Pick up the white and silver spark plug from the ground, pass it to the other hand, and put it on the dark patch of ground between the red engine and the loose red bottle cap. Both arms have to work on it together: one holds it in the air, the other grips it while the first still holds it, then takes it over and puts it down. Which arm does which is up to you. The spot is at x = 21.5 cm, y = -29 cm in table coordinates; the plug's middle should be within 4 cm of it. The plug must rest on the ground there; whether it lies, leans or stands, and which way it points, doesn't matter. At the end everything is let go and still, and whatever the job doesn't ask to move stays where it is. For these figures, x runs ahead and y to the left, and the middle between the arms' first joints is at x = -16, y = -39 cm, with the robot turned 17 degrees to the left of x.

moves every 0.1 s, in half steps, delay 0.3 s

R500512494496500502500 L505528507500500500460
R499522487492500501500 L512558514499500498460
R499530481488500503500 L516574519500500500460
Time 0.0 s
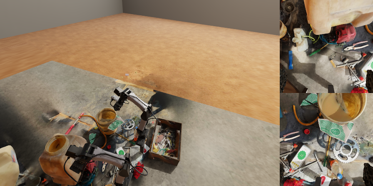C540 R445742477458589518538500592094 L396741346455588516533500594094

R498524475486500508500 L513564521500500506477
R498518473486500512500 L506556519501498513487
R497512471486500514500 L501556519502496514500
R494512470484500515500 L501558519503496512500
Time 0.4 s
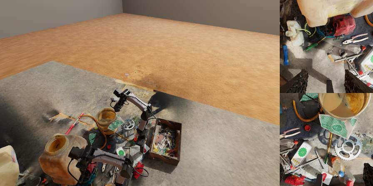C540 R445748476461591514538503592094 L400755349462591516536498593035

R493516473484500515500 L499560520503494512500
R493518473484500515500 L497558520503494512500
R495518472484500513500 L497560520503494512500
R495516472484500515500 L497560519503494512500
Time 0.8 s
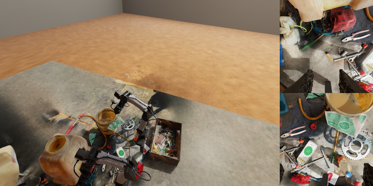C540 R445753472459591507538510592094 L404768352463591516537499593033

R493514473484502515500 L495558519503494512500
R493516473484502513500 L495558519503496512500
R493514473484502513500 L493560520503496514500
R493516473484500513500 L495560519503494514500
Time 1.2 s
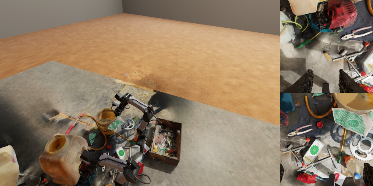C540 R445758469457590501537517591094 L407782355464592515537499593033

R495516472484500513500 L494560522503494514500
R493516473482500514500 L492560523503494514500
R493514473482500514500 L489558522503494514500
R493516473482502514500 L489564522505494511500
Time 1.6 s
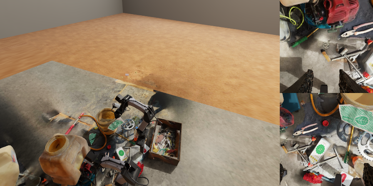C540 R445763466456589495537523590094 L410796358465592515538500593033

R492514471484502513500 L487568522504494509500
R493514473484500513500 L488570524504494509500
R492514471484500513500 L488568524504494509500
R492516469482500514500 L486568525505494511500
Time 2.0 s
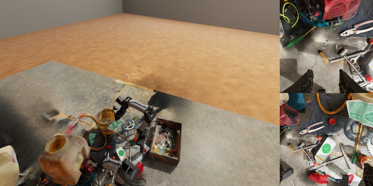C540 R445768463454588490537530588094 L412807360464592515538500593033

R492516469482500514500 L485564526505494511500
R490514470482500514500 L483566526505496513500
R490514470482500514500 L479566528505496513500
R490512470482498514500 L479566528506494515500
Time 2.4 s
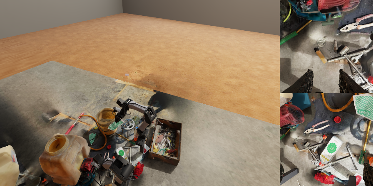C540 R445773460452586484537536585094 L415821362466593514538500592033

R492512469482498514500 L478564531508494514500
R489512468482498514500 L476564531509494516500
R491512467482498514500 L476564531509494516500
R489512468482500514500 L476564531509496516500
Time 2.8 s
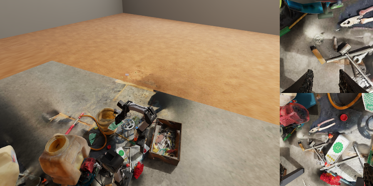C540 R445779457450584478537544582094 L417837365468594512539501592033

R489512468482500514500 L474566532508496514500
R489512468481498512500 L472564531510496513500
R488512466481498512500 L464564538510494515500
R488512466481496512500 L460564540511496517500
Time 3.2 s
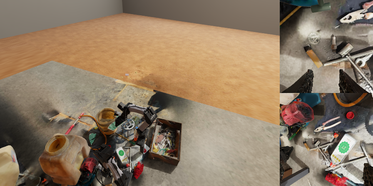C540 R445784454448581473537550578094 L419851366469594511539502592033

R490512465481496512500 L464562538510496515500
R491504471483496511500 L470542527508496514500
R489502472485496510500 L472534522507496512500
R489500474487496510500 L476530516505496511500
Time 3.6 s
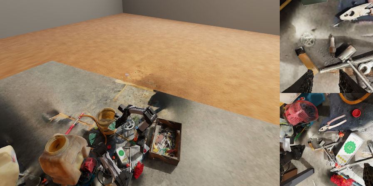C540 R444788452447578468536555575094 L418863369468594512539501592033

R493502473486498508500 L481536512503496507500
R494502474486498508500 L486532508500496506500
R495500476488498507500 L487526505500496506500
R494496479488496507500 L489522505500496504500
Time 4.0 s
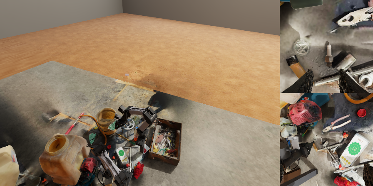C540 R444790450445576465534559573094 L416869371465592515538500592033

R495496478490496506500 L490520502
R495496478490496506500 L492520501
R497500477489496505500 L494522500
R498498479489496505500 L496522500
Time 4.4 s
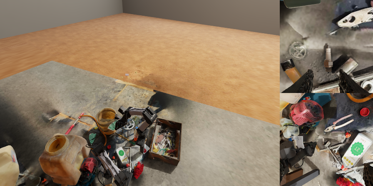C540 R443792449443574464534561572094 L415874372464592515538500593033

R499496481489496505500 L495516498
R499494481489496505500 L495510498
R499494481491496504500 L493506499
R500496483491496504500 L497506497
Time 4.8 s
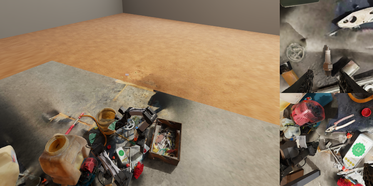C540 R443792448443573463533562571094 L414876373464592515538499593033

R500496483490496502500 L497506497
R500496485492496501500 L497506497
R500496489494498500500 L498504496
R501498493 L499502498
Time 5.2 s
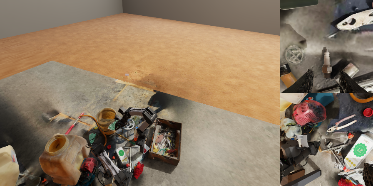C540 R443792447442572461532564570094 L414876373463592516538499593033

R503500497
hold
hold
hold
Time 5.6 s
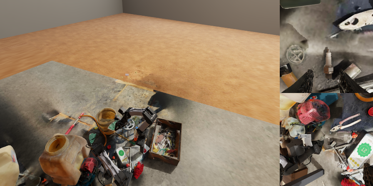C540 R442791446442570459531565569094 L414877373462591515537500593033

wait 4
L514518498
L528534495500498500500
L521554498500496500500
L500556504501492502500
L480534510504492505500
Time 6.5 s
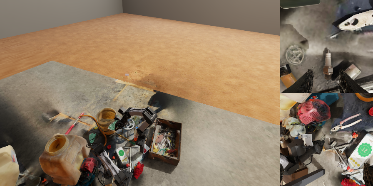C540 R442791446442570459531566569094 L416879373463592514537501593033

L473526513505494507500
L479524506
L483532500
L488522498
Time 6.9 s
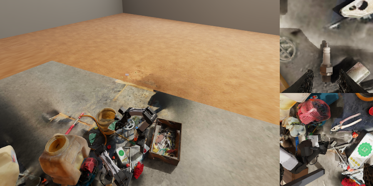C540 R442791446442570459531566569094 L416887374462591514535500594033

L490516496
L491516493
L491518493
L492520490
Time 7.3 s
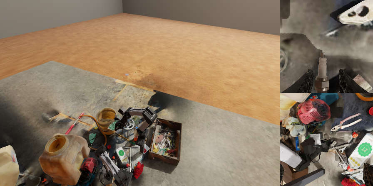C540 R442791446442570459531566569094 L414891375461591515535500594033

L495520489
L495522489496500495500
L500518489496502495500
L502512488496502495500
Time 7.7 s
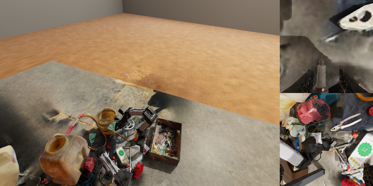C540 R442791446442570459531566569094 L412894376459590515534499594033

L507510486495502493500
L507508486495502493500
L508508488495502493500
L508508488495502493500
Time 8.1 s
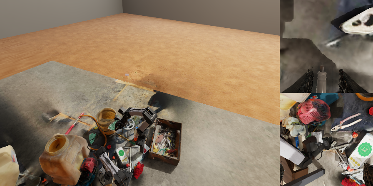C540 R442791446442570459531566569094 L411895376459590515533499594033

L507506491496504495500
L507504495
L506504498
L504502500
L504502500
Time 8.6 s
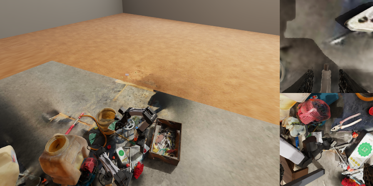C540 R442791446442570459531566569094 L411896375460591513533501594033

hold
hold
L503500501499500498467
L503500501500500500468
L502500499500498500487
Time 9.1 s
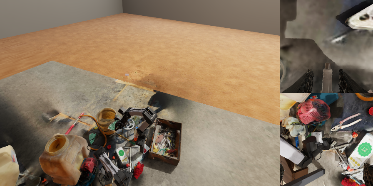C540 R443791446442570459531566569094 L411896374461591513534501594033

L502500499500498500488
L504502498499498498488
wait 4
R499514492496500502460 L505472502502498499490
R498528484493500503460 L509442507504500498490
R497538477488498503462 L512420508505498496490
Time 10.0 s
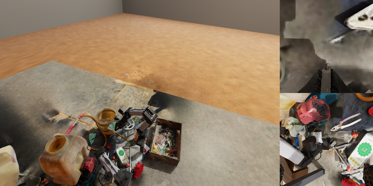C540 R443792446442570459531566569094 L411896375461591514534501594013

R491542471486498508481 L503400529520498496489
R481538469484496515491 L489394552537498496489
R479522476487496516500 L489420548535498497489
R473520476486496519500 L491420551541496494490
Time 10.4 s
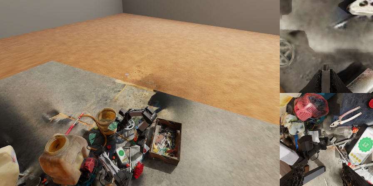C540 R445798443445571456535567565037 L415888372465593513535500594012

R470520473485496521500 L491414562545496495490
R476518473486496519500 L487418559542496496490
R475520471484496519500 L481410570547496498490
R470518473486498523500 L482406574550496495490
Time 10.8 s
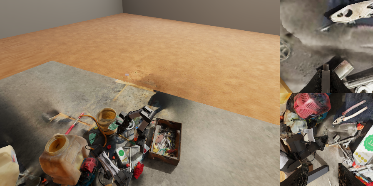C540 R444806440444567451534572560037 L418879376472593525534485593012

R473514476487496520500 L488418561542496496490
R472514473487496520500 L488412567545496495490
R465512473486496525500 L491410573549498493490
R472510473487496522500 L491418562542498496490
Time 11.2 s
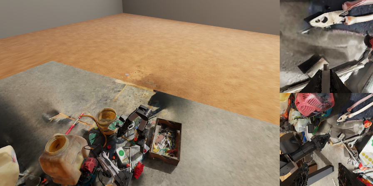C540 R444813435444563446535577554037 L418869383476588540532468589012

R472510473486496523500 L489410569546498496490
R463508472485496528500 L490404577550496495490
R468502474488496524500 L488414567543496495490
R465500471487496527500 L490408575548498496490
